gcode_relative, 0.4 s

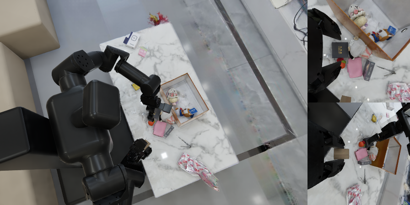R 181 -100 93, 50 29 -82, 50 -87 0, 42. L 324 77 51, 14 -13 -98, -67 -74 1, 82. Camera 179 -232 1457, 11 26 -96, 93 -36 0

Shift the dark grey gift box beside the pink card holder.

T1 G91 G1 X0.0 Y0.0 Z0.0 A0.0 B0.0 C0.0 S35.2
T2 G91 G1 X0.6 Y0.0 Z-0.2 A0.0 B0.0 C0.0 S82.3
